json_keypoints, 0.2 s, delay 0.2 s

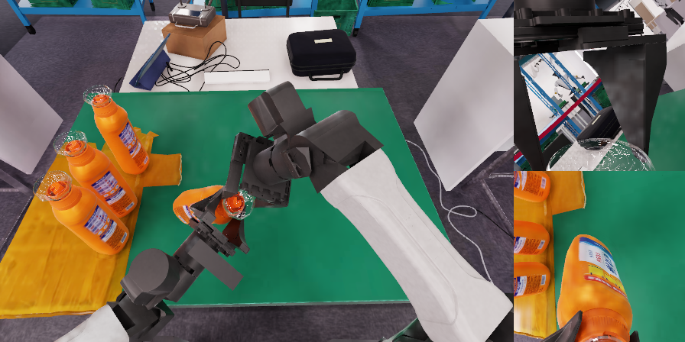R 265 23 279, 34 48 -81, 2 -86 -51, 60. L 285 44 244, 78 -61 16, -38 -65 -66, 51. Camera 11 -16 727, 58 2 -81, 2 -100 -1
{"right": {"points": [224.9, -35.5, 375.6, 264.2, 57.1, 298.8, 266.0, -12.0, 258.2]}, "left": {"points": [191.0, 116.6, 224.9, 271.2, 20.5, 220.2, 298.0, 67.0, 267.0]}}

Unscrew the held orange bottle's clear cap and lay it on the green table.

{"right": {"points": [209.7, -56.9, 399.3, 236.2, 18.5, 307.6, 257.8, -12.7, 296.7]}, "left": {"points": [190.7, 114.8, 221.2, 276.7, 29.9, 229.0, 289.7, 50.9, 248.9]}}
